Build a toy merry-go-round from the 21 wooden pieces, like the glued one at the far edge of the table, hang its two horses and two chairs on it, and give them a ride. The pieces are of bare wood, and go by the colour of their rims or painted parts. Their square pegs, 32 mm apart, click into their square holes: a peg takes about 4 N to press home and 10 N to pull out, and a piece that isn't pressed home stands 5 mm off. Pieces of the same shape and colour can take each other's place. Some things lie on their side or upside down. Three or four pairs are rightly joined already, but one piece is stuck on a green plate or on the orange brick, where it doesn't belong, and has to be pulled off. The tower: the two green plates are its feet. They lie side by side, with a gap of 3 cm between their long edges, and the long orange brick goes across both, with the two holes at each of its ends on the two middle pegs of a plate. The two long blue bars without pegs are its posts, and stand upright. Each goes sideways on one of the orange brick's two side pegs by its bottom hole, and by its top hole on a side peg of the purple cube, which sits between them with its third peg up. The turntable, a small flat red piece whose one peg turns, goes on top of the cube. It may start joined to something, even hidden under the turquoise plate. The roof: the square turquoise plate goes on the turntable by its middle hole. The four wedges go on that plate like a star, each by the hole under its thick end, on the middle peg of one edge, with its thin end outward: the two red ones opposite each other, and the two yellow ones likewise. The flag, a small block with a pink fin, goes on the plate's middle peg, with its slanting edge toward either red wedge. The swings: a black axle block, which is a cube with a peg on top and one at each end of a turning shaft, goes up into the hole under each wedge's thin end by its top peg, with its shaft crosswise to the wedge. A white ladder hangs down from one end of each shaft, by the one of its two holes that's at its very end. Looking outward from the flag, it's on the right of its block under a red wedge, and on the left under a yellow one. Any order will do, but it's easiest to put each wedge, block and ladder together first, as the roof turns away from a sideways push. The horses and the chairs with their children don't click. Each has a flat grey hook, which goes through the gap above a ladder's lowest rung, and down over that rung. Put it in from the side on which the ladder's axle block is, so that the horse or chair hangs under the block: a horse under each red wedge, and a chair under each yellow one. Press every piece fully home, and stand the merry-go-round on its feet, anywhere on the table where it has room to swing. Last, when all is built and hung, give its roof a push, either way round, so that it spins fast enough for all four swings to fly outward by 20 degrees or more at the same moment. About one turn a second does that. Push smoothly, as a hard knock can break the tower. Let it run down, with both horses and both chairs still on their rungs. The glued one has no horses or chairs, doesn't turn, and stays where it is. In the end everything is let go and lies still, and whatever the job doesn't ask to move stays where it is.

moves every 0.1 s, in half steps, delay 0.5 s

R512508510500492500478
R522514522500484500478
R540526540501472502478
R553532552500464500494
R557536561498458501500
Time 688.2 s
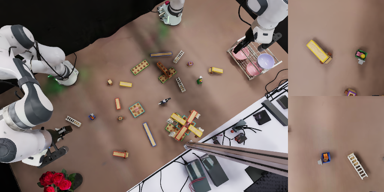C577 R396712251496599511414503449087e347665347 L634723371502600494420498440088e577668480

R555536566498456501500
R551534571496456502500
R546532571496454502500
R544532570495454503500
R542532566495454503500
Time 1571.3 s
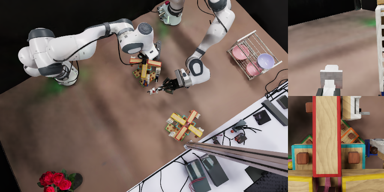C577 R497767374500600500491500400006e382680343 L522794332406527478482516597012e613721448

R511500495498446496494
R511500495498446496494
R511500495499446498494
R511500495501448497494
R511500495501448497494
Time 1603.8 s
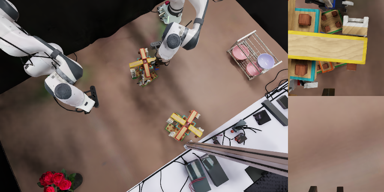C577 R410761296500600500527500404023e326664377 L519768366487599508595511529001e573672469

L516478496489514487499
L515476490490510489499
L513476485492508493499
L512476483493508495499
L511476481492506497499
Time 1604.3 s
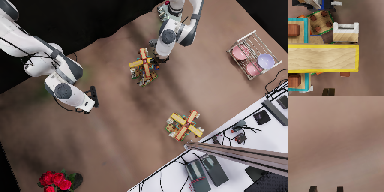C577 R410761296500600500527500404023e326664377 L519769369494600505598505521001e569670474

L509476482492506497499
L508476485494506496499
L504480491496504497499
L501486493
L499492498
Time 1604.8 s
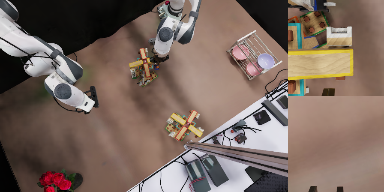C577 R410761296500600500527500404023e326664377 L520769371498600503598501519001e566669476

hold
hold
hold
hold
hold
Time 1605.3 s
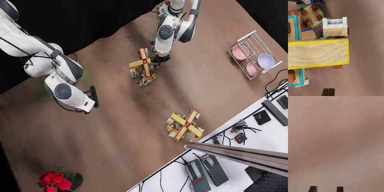C577 R410761296500600500527500404023e326664377 L521766368500600499599501516001e565668477

hold
hold
hold
hold
L497518499
L496536500
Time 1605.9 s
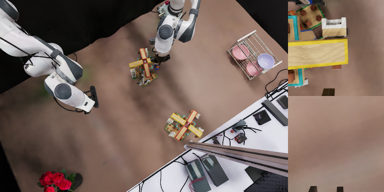C577 R410761296500600500527500404023e326664377 L521766369500600500599500516001e565668477

L496548500
L494556501498498501499
L492552497
L491544496496494502499
L493530495496494502499
L493520495496494500499
L494512496496490500499
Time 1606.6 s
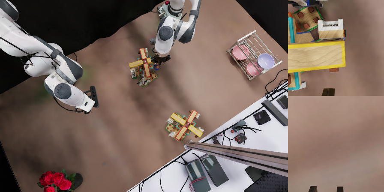C577 R410761296500600500527500404023e326664377 L522767369500600501599499515001e566668477

L496510500496486500499
L496510504496482500499
L498510510496478500499
L498510514496476500499
L498508519496474500499
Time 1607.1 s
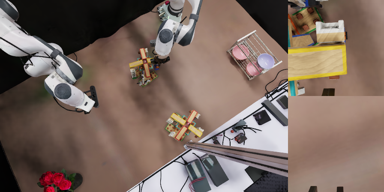C577 R410761296500600500527500404023e326664377 L522773370499600502599500515001e568669474

L502504521495472498499
L506502521494470496499
L509502522493470495499
L510502524493470495499
L508502525494470496499
